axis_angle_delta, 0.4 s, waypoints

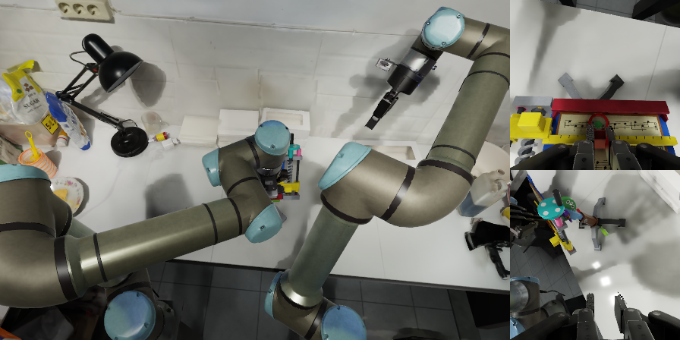R 535 -360 399, -38 39 -84, 71 -46 -54, 24. L 385 -50 263, 21 4 -98, -13 99 1, 14. Camera -96 -38 1053, 56 2 -83, 6 -100 2

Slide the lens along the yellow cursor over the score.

right position: 0.0 0.0 0.0; rotation: -0.97 -0.09 0.24 0.1; gripper: 2.4
left position: 0.0 -0.2 0.1; rotation: -0.39 -0.92 0.04 0.1; gripper: 0.0
